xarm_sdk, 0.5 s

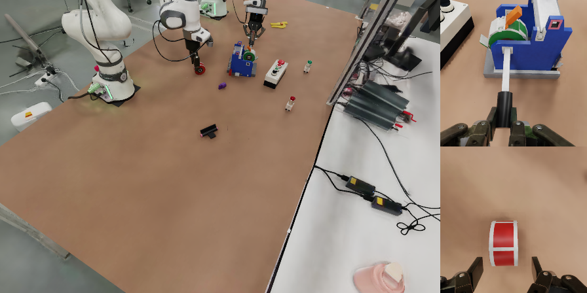R 241 -188 52, 6 4 -100, 73 -69 2, 66. L 424 156 90, 18 -58 -80, -95 -33 2, 20. Camera 859 -1163 863, -24 55 -80, 88 47 6
right.set_servo_cartesian([241.0, -187.9, 52.2, 179.1, -4.1, 46.6])
right.set_gripper_position(638)
left.set_servo_cartesian([424.3, 156.5, 89.6, 178.6, -37.2, -70.2])
left.set_gripper_position(196)

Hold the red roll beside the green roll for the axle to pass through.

right.set_servo_cartesian([253.9, -168.7, 62.7, 179.9, -7.0, 47.5])
left.set_servo_cartesian([424.5, 156.6, 89.6, 178.6, -37.1, -70.1])
left.set_gripper_position(3)
